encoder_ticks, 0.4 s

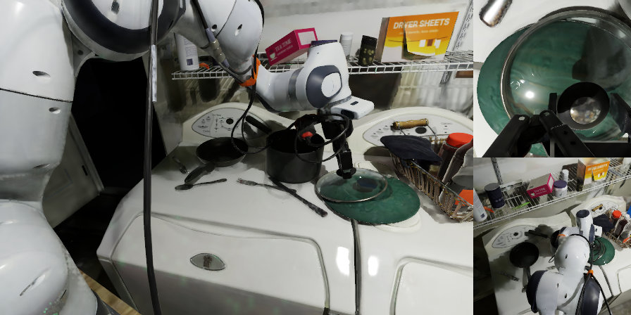R joints -10 28 -19 -99 -8 134 52, 608 -356 73, 2 -28 -96, 95 31 -7, 54. Camera -17 -374 460, 74 45 -50, 48 -87 -6
1930,2370,1836,926,1957,3575,2636,54

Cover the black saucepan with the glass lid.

1920,2352,1836,947,1970,3535,2612,13
